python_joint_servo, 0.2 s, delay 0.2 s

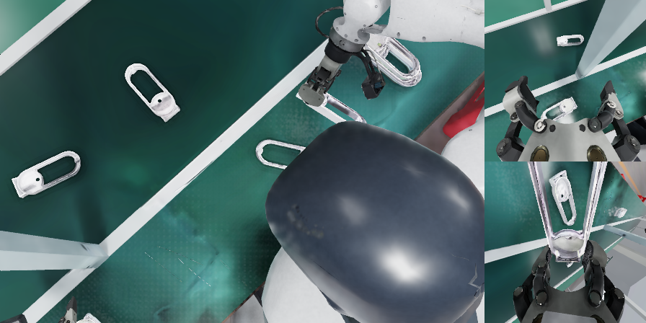R joints -23 -17 5 -93 -153 7 -66, 318 -265 157, -16 62 -77, -17 75 64, 62. L joints 102 -69 -137 -113 33 -48 -66, 355 452 260, 76 -30 -57, -35 -94 2, 121. Camera 153 111 1370, 13 -13 -98, -68 -73 0
right.servo_j([-0.394, -0.291, 0.090, -1.624, -2.666, 0.123, -1.148])
right.gripper.move(0.062)
left.servo_j([1.776, -1.209, -2.388, -1.965, 0.572, -0.829, -1.158])
left.gripper.move(0.121)

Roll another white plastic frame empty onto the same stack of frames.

right.servo_j([-0.343, -0.142, 0.089, -1.646, -2.904, 0.050, -1.162])
right.gripper.move(0.044)
